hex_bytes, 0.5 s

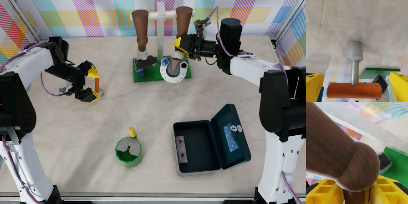R 76 526 530, -94 14 31, 26 88 40, 29. L -238 641 436, 57 82 9, -17 1 99, 94. Camera 701, -2 87 49, 100 2 0

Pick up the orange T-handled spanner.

800800800800800800FFF7E88027F180BA9F80B007
